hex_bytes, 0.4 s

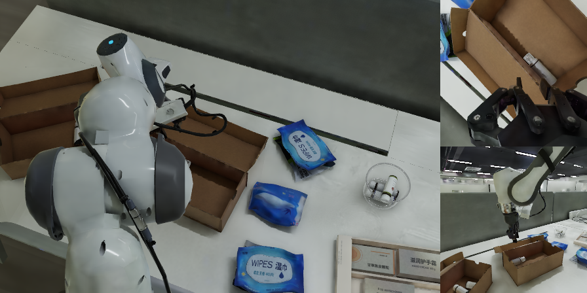R -126 1100 690, 28 96 -1, -92 26 -30, 33. Camera 1253, 0 86 50, 100 0 0

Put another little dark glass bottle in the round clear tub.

69D9EF7808157F37B699A
